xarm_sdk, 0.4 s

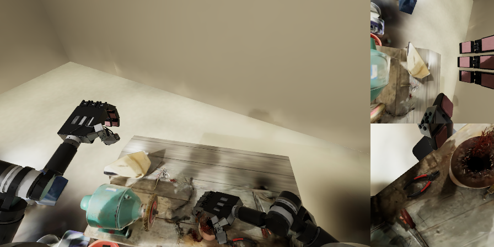R 325 -152 105, -47 62 -63, 69 -20 -70, 117, tips -38 84 167, 69 208 225, 67 235 199, 66 255 168. L 603 298 440, 43 -84 -33, -82 -51 25, 65, tips -26 -97 159, -18 -165 176, -26 -185 150, -24 -204 122. Base. Camera 109 1 983, 71 0 -71, 0 -100 0
right.set_servo_cartesian([324.6, -151.8, 104.5, -132.2, -19.3, 53.8])
right.set_gripper_position(850)
right.move_thumb(-38.0, 83.8, 167.4)
right.move_index(68.5, 208.3, 225.0)
right.move_middle(66.8, 234.9, 199.2)
right.move_ring(66.2, 254.9, 167.7)
left.set_servo_cartesian([602.8, 297.7, 439.8, 142.6, -65.8, -23.1])
left.set_gripper_position(451)
left.move_thumb(-25.6, -96.8, 158.9)
left.move_index(-18.0, -164.8, 175.7)
left.move_middle(-26.0, -185.3, 150.1)
left.move_ring(-24.4, -204.1, 122.0)
base.move(0.0, 0.0, 0.0)

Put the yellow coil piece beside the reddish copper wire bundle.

right.set_servo_cartesian([325.0, -150.9, 90.8, -132.2, -19.4, 53.8])
right.move_thumb(-37.7, 84.0, 167.3)
right.move_index(69.1, 205.8, 222.7)
right.move_middle(69.0, 230.5, 195.2)
right.move_ring(66.9, 254.8, 167.6)
left.set_servo_cartesian([602.7, 297.8, 439.8, 142.6, -65.7, -23.1])
left.set_gripper_position(447)
left.move_thumb(-25.9, -96.7, 158.9)
left.move_index(-18.2, -164.7, 175.6)
left.move_middle(-26.2, -185.2, 150.0)
left.move_ring(-24.5, -203.9, 121.9)
